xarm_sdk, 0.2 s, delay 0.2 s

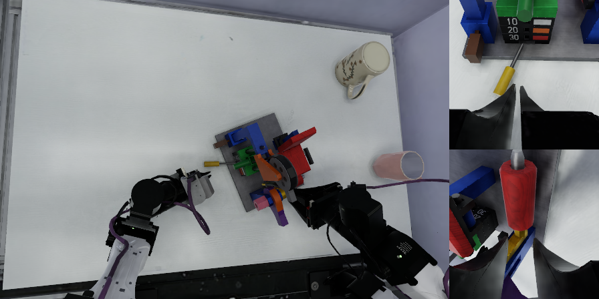R 253 -130 79, 46 18 -87, -82 -30 -49, 27. L 311 86 46, 40 -89 -21, -91 -41 -1, 5. Camera 297 199 700, 12 -23 -97, -2 -97 23
right.set_servo_cartesian([252.9, -129.5, 78.6, -150.4, 0.8, -69.5])
right.set_gripper_position(279)
left.set_servo_cartesian([311.3, 86.1, 46.2, -176.0, -77.8, -70.0])
left.set_gripper_position(50)

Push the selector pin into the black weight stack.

right.set_gripper_position(288)
left.set_servo_cartesian([333.1, 102.9, 41.3, -184.3, -78.9, -77.1])
left.set_gripper_position(330)
